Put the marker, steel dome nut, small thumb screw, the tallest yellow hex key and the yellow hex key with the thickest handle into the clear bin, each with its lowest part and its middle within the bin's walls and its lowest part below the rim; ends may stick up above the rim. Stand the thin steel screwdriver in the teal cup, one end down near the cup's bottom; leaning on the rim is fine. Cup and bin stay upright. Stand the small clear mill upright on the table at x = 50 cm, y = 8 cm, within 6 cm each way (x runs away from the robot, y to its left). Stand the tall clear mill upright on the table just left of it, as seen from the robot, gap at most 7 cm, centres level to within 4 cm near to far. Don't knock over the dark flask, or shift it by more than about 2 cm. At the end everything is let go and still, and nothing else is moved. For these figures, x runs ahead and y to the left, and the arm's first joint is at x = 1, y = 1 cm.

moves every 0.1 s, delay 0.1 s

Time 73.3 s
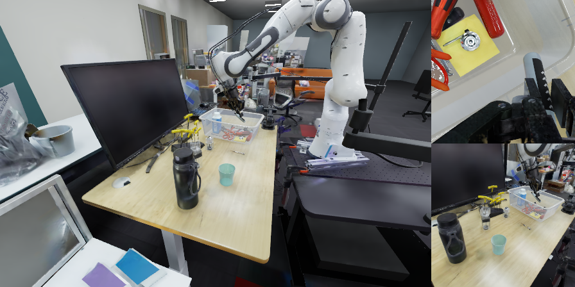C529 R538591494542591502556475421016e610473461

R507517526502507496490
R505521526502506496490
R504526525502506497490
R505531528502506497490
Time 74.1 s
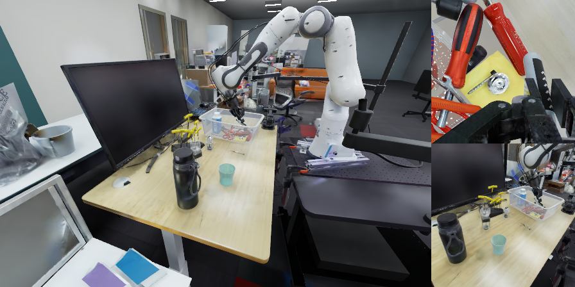C529 R543607508548588498546473416016e600480468

R501528513502503498490
R500526510502503498490
R498523506502502499490
R498521505502502499490
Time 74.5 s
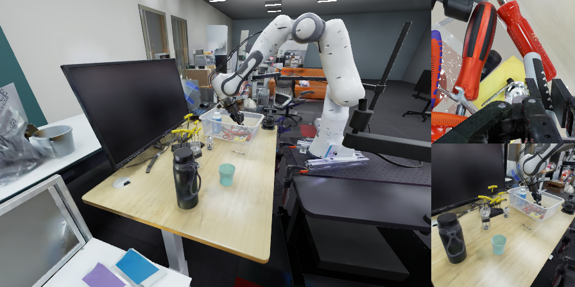C529 R544616511549587497545472415016e596484471

R499518504502502499490
R499512504
R499510503
R498508503
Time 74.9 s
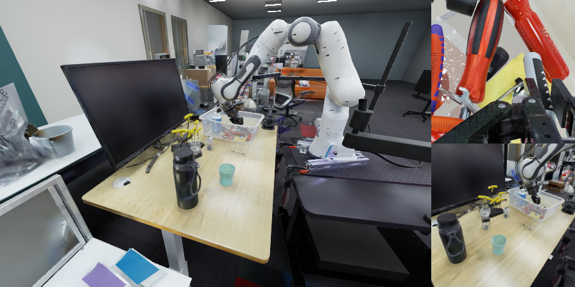C529 R544621511550587497544472415016e593487472

R498508503
R499509503
R499510503
R499511503
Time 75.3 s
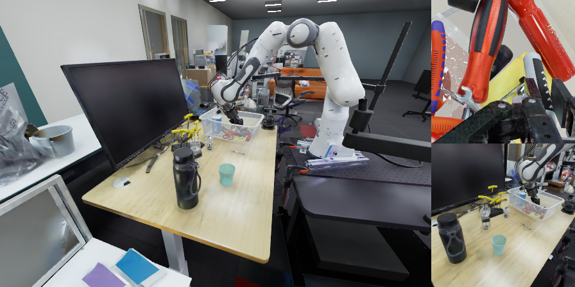C529 R544624511549587498544472415016e592488472

R499508502
R499504502
R499502502
R498501502502502500519
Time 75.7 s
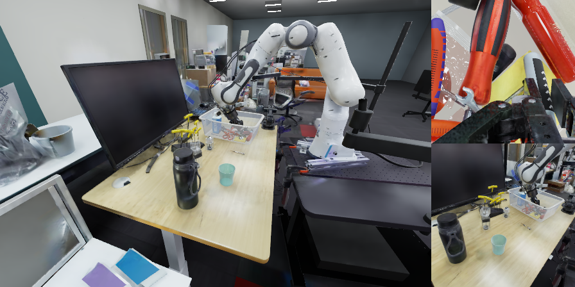C529 R544625511550587498544472415016e591489472

R498501502502502500519
R499501502502502500519
R499501502502501500510
hold
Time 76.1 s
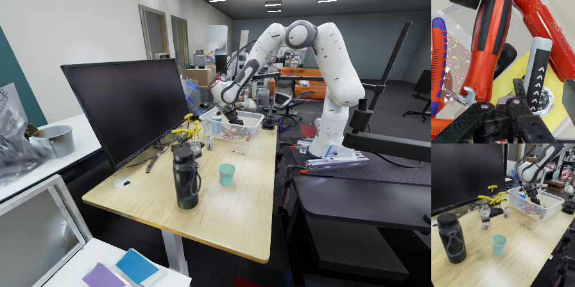C529 R543625512549587498544473414035e591489472

hold
hold
hold
hold
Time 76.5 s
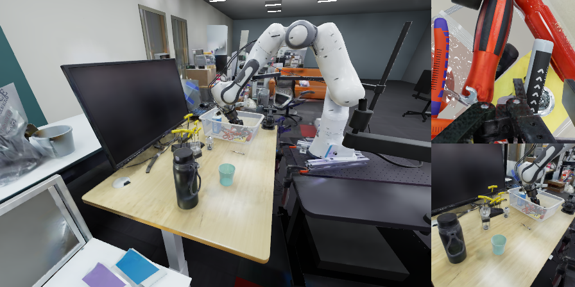C529 R543626512549587499544474414035e591489472

hold
hold
hold
hold
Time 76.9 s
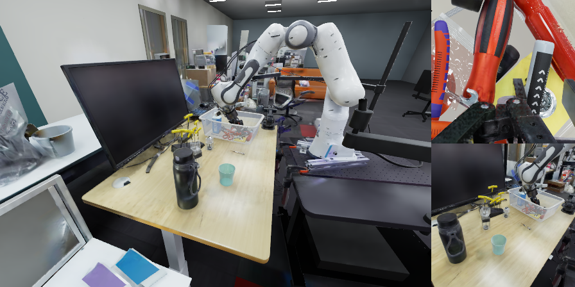C529 R543626512550587499543474414035e591489472

hold
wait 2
R495486500
R491472500
R489454494498494504500
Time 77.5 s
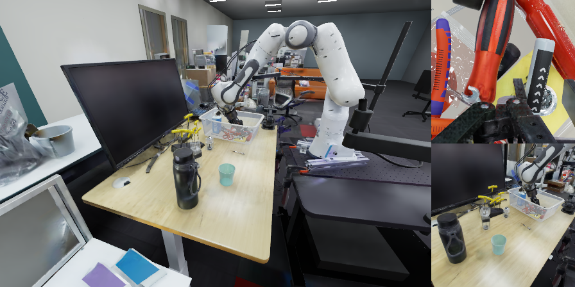C529 R542625512549587499543475414035e592488472

R490439487497488508500
R495432480497482512500
R503431475497479514500
R511439471497477514500
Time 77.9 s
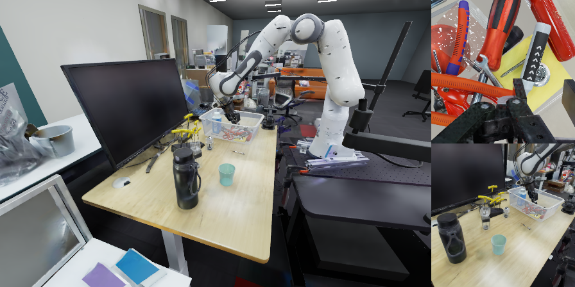C529 R534609510540591504556479420035e599481469

R514448470498476515500
R514461468499475514500
R513469466500475514500
R510479463502474513500
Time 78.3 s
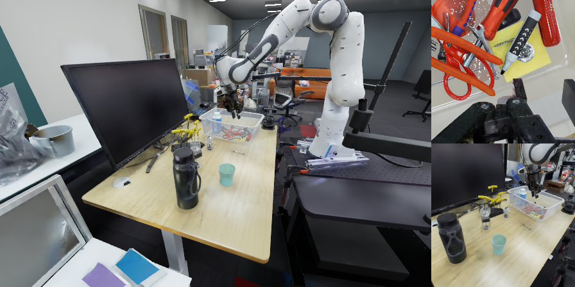C529 R533596503524596511575488435035e613471462

R508485460503474513500
R506492458504474512500
R505497457504474512500
R504503456505474511500
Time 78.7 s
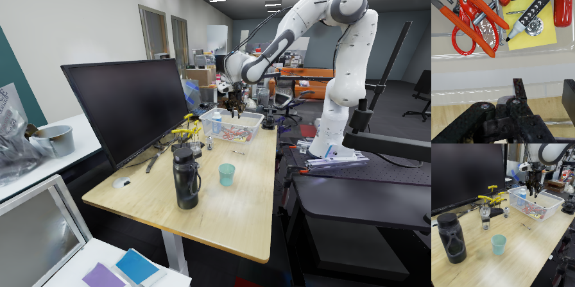C529 R530593492508598520590502455035e623467457

R504507457506474510500
R505510458507475509500
R505511460507475509500
R507512465507476508500
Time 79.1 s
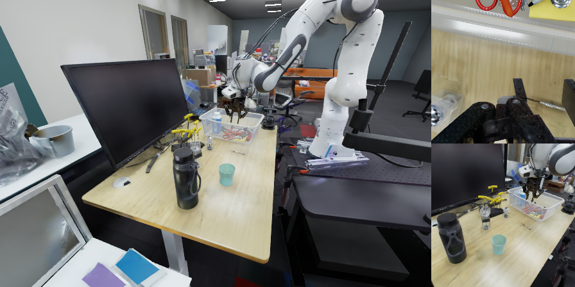C529 R526597480491596528597514482035e626466454

R509512468507477508500
R511512473508477507500
R513512476508477506500
R514514479508477505500
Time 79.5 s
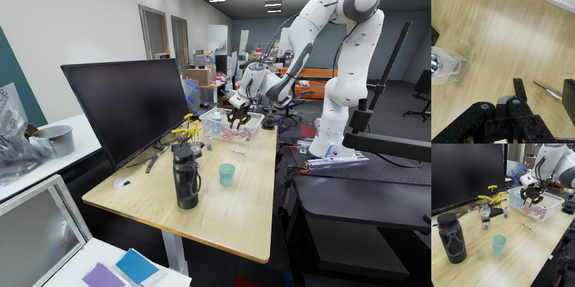C529 R526602472476592533597522509035e626466453

R514515482508477504500
R515517485508477503500
R515519487508478502500
R515521490508478501500
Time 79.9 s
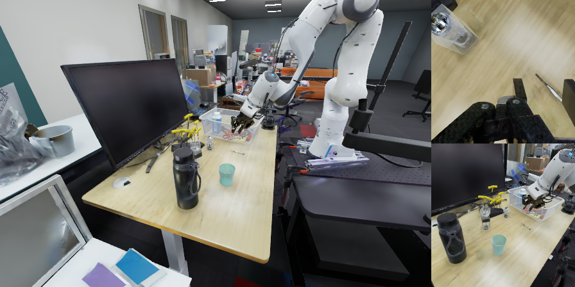C529 R528606467463586535590524536035e625466454

R516521491508478500500
R516522493509478500500
R516521494510478500500
R516521495511479501500
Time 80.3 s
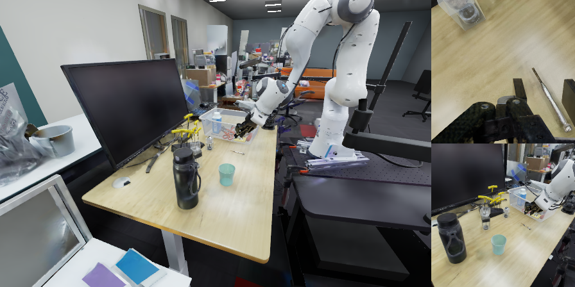C529 R531612465453582532577521560035e621467454

R516521496513479501500
R517521496514480502500
R517521495515480502500
R517523494515480502500
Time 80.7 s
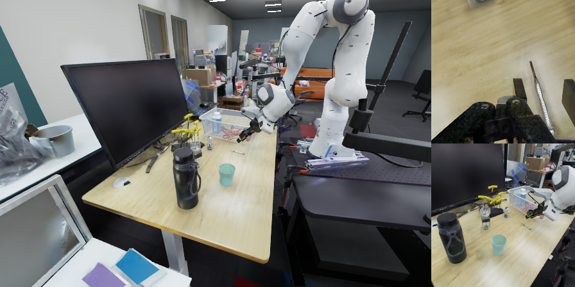C529 R534618465444577531561513578035e617469455

R516524495515480502500
R512527497512485502500
R508527500509491501500
R505525501506495500500
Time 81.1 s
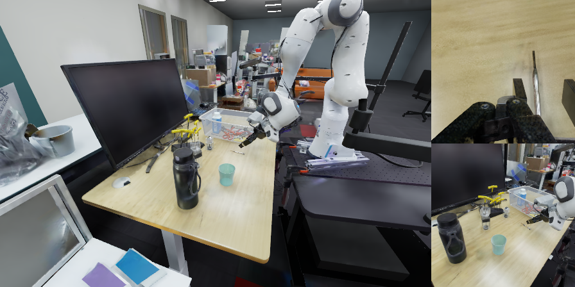C529 R536626464437572531547503588035e611472455

R504520500504496500500
R501516500502498500500
R498512501
R498511501
